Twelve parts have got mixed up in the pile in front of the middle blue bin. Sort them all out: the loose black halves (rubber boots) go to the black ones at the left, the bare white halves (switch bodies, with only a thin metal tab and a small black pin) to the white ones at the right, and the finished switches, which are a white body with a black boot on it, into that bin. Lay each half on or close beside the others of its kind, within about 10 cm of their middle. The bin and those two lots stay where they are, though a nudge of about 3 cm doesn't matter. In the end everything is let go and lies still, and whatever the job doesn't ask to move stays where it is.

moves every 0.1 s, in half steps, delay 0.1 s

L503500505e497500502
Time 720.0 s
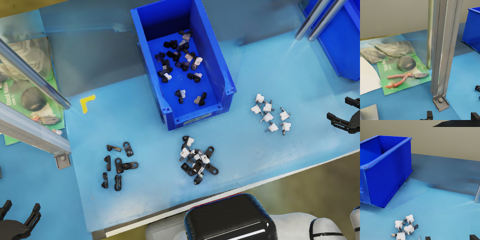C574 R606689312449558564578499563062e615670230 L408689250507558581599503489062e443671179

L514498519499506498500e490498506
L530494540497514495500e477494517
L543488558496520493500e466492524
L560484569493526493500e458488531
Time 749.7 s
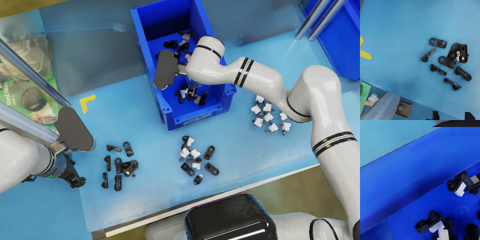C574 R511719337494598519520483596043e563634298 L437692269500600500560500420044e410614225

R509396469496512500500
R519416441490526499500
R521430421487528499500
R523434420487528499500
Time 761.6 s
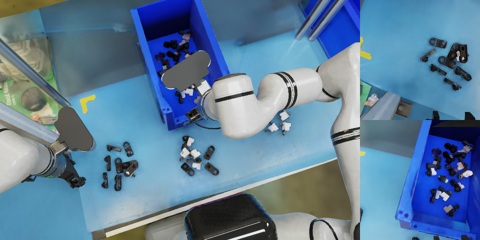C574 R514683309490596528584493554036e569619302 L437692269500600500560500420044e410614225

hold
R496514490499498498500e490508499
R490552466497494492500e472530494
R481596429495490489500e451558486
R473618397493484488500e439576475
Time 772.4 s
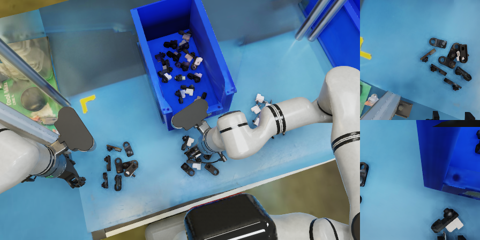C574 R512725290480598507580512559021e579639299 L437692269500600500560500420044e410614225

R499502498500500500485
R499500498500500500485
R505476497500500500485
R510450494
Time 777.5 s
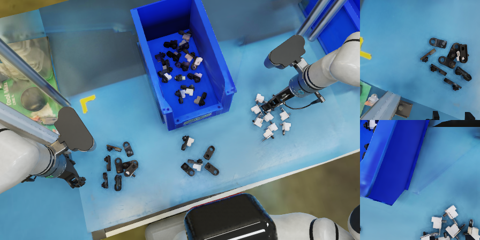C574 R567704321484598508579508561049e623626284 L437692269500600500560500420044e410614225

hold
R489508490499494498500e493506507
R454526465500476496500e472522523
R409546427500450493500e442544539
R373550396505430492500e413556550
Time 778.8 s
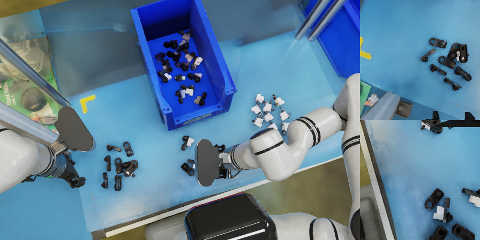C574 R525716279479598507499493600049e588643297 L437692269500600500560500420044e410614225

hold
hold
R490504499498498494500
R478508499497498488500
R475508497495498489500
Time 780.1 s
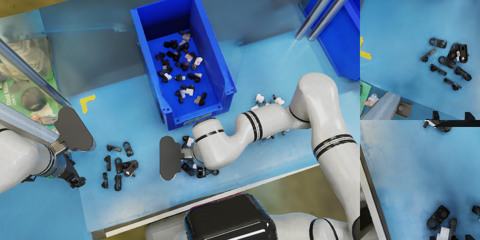C574 R516722279499600500498500600049e565642297 L437692269500600500560500420044e410614225

R501524497
R501514497500500500492
R501508497500500500492
R501506497500500500460
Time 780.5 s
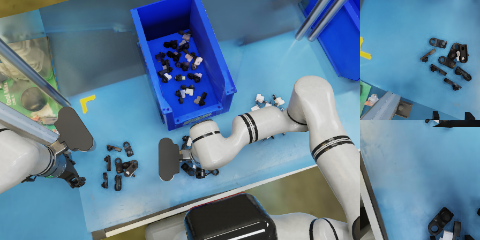C574 R516725279500600500497500600045e565643296 L437692269500600500560500420044e410614225

R502506499500500500460
R500504500500500500465
R499502498500500500465
R499478498500500500465
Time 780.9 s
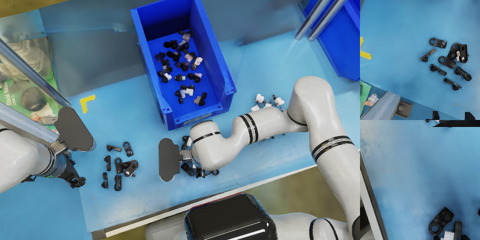C574 R516725279500600500497500600036e565643296 L437692269500600500560500420044e410614225

R500452500
R501426516508514505490
R505412530514528508490
R508414550515530509490
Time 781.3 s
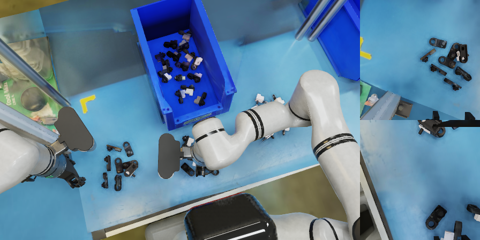C574 R515714280497600503505497600036e565638298 L437692269500600500560500420044e410614225

R507420564515530509490
R509426575515532509490
R509430575515532509490
R510434579515534509490
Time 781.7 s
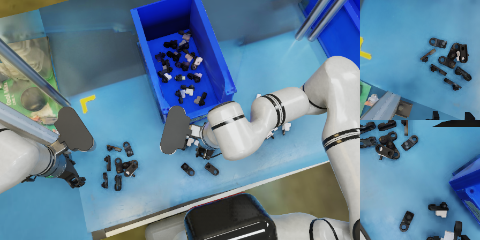C574 R516698292492599514528489595036e569629301 L437692269500600500560500420044e410614225

R508436580515532509490
R510440583515532509490
R511440585516534511490
R507464552510520505490
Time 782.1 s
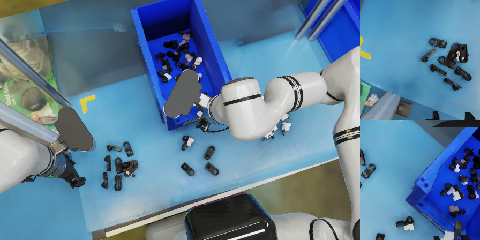C574 R518686308490596526551482584036e573622302 L437692269500600500560500420044e410614225

R503488517503506501490e506480501
Re503488501
hold
hold
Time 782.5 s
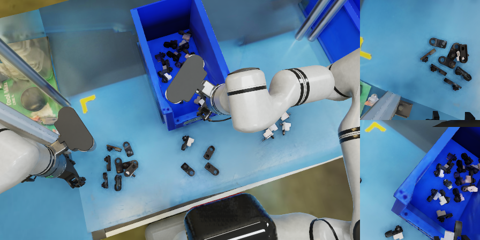C574 R518683313490595530556481581036e574619302 L437692269500600500560500420044e410614225

hold
R488512507499504503490e497510499
R462546526495516510490e489540497
R444592550491530515490e483576492
R451630564491538515490e478598483
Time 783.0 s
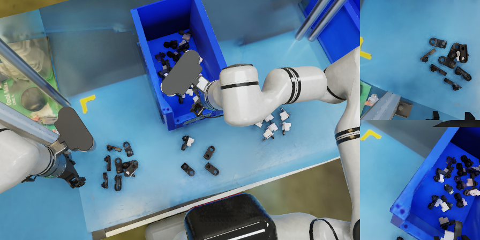C574 R513688317488595529563485576036e573624302 L437692269500600500560500420044e410614225

R471646563494536509490e479602473
R493636549498528501490e479588471
R500594523502516499490e485558476
R499542503e495526489
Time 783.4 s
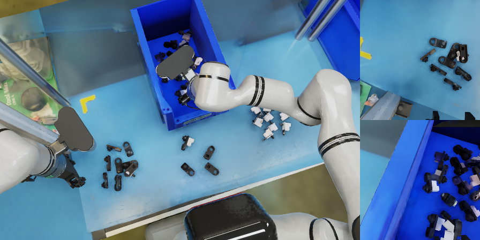C574 R509714330490595530580490559036e569640298 L437692269500600500560500420044e410614225

R499510498
hold
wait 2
R498510501
R498518501
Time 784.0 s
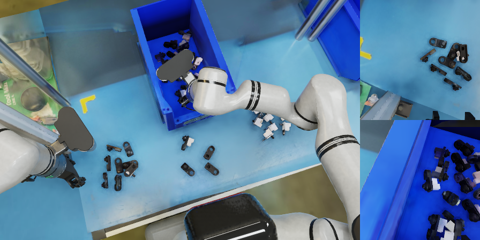C574 R509717330490595530581490558036e569643297 L437692269500600500560500420044e410614225

R500516500497500499514
R500508500498500501511
R499502498500500500509
R499498498
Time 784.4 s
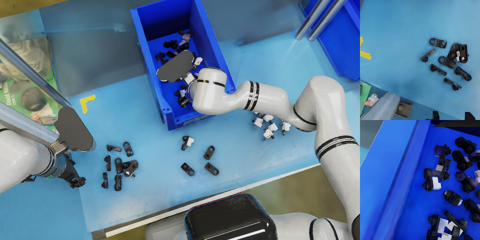C574 R509720331490595530581490558045e568644296 L437692269500600500560500420044e410614225

R502452492
R505406485
R507390477501498502515
R516400466502500499515
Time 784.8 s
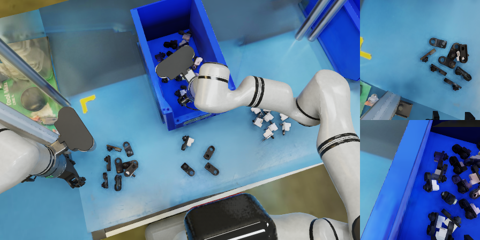C574 R509708328489595529581491558048e568639298 L437692269500600500560500420044e410614225

R522412453502500499510
R523418446
R527426438
R525428435
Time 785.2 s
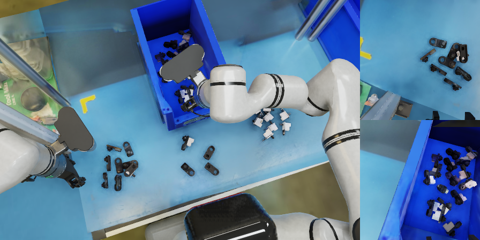C574 R513690317489595530581491558060e569631300 L437692269500600500560500420044e410614225

R527432431e494436509
R526434429e494424506
R530432431
R528434428
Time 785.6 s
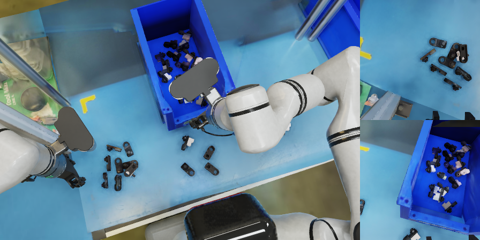C574 R519675300489595530581491557060e567620301 L437692269500600500560500420044e410614225

R518462458
R505488490e502472499
Re510482501
hold
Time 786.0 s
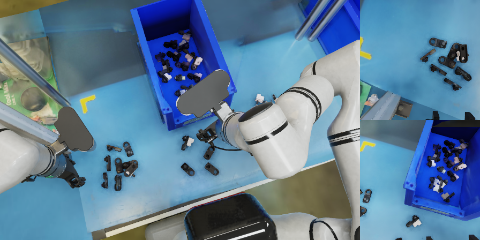C574 R521671295490595530581490558060e565614301 L437692269500600500560500420044e410614225

hold
hold
R498510501e503506501
R493540507497496499500e512526504
R485580514494490502500e528552506
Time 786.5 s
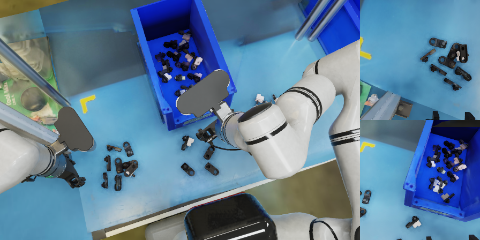C574 R521672296490595530580490559060e566615301 L437692269500600500560500420044e410614225

R481614512492486503500e541574505
R483634503493480504500e547586499
R484640486494474506500e550592490
R488632470494470506500e550590482
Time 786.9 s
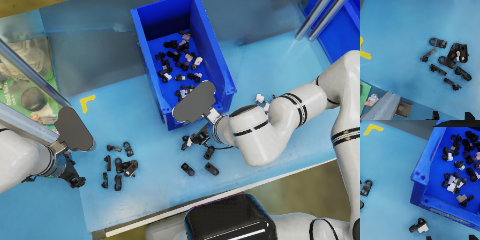C574 R517695298484595525572493570060e574628301 L437692269500600500560500420044e410614225

R486612455494470509500e546580478
R486584452495474510500e538562478
R489550464495484508500e525538484
R495518484498494504500e509516492
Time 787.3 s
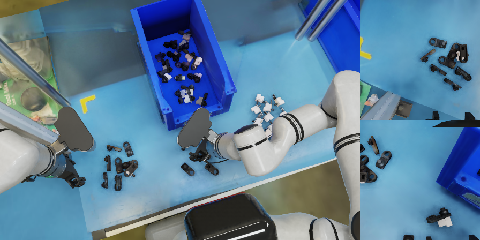C574 R515716290475595518556499583060e582642298 L437692269500600500560500420044e410614225

R498502497
hold
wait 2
R490502506502500503500
R480504513503500505500
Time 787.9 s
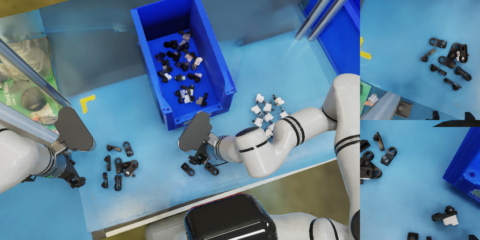C574 R514717290473595518555500583060e583644297 L437692269500600500560500420044e410614225

R482506509
R482508509503500505500
R479510511504500507500
R486508509
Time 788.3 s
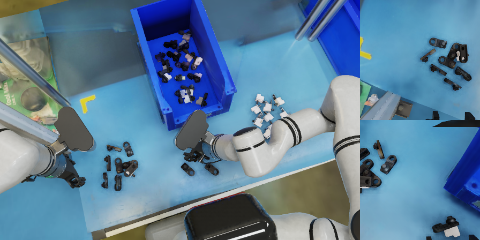C574 R510718292470593520555500583060e583645297 L437692269500600500560500420044e410614225

R486510509503500505500
R484518508504500507500
R489514505
R492516503
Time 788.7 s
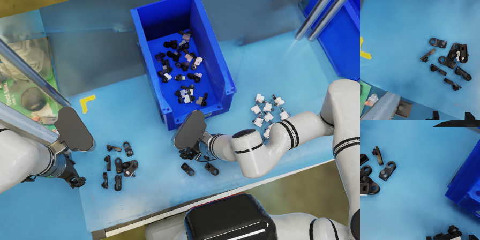C574 R508721294467592523555500583060e583648295 L437692269500600500560500420044e410614225

R490522506
R492524503
R494514502500500500493
R497506499500500500493
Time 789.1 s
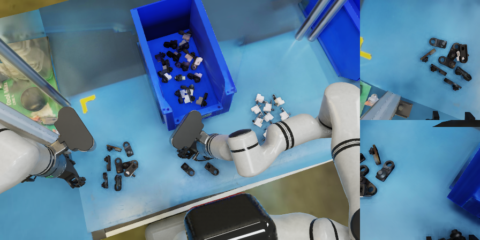C574 R506724295466591523555500583059e583649294 L437692269500600500560500420044e410614225

R497504499500500500460
R499504498500500500460
R499502498500500500460
R501502497500500500460
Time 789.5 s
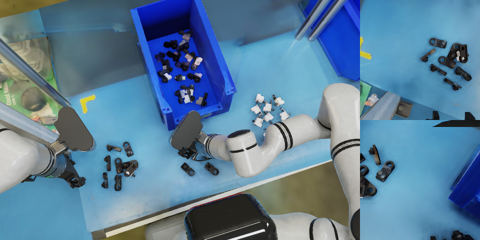C574 R505725295466591523555499583047e583650294 L437692269500600500560500420044e410614225

R509482492500500500460
R516464488
R525430491506502494490
R533406493510502486490
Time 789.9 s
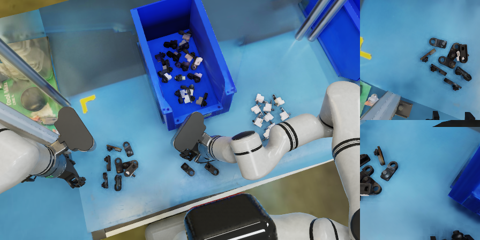C574 R508719293467591523556499583047e582647295 L437692269500600500560500420044e410614225

R525394506515500486490
R522394519515502486490
R509398541515502486490
R498404558514502484490
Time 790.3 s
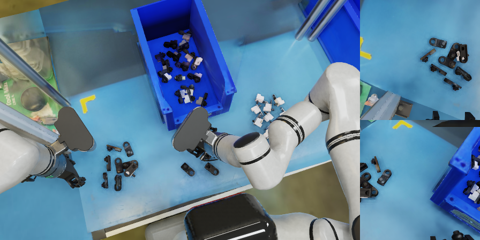C574 R513699295476592531557487581047e572634300 L437692269500600500560500420044e410614225

R486418575514504484490
R477428583515504486490
R485458552509502492490
R495484515e497476499
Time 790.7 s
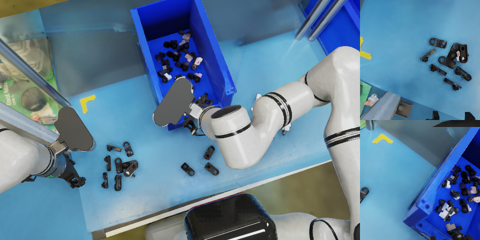C574 R510684309486591540556474578047e565621301 L437692269500600500560500420044e410614225

Re503488501
hold
hold
hold
